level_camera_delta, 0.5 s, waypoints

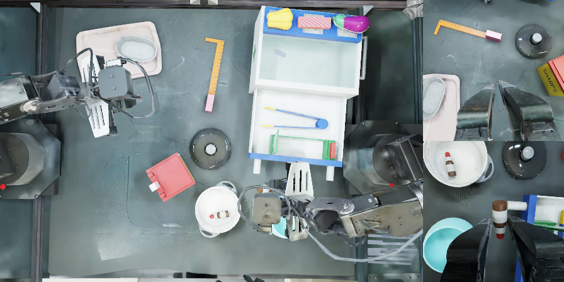R 148 700 -68, -41 90 13, 0 -14 99, 17. L -140 665 128, 63 77 12, 18 0 -98, 0. Camera 861, 3 100 6, 100 -3 0

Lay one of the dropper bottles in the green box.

R564519581487509519483 L500500500
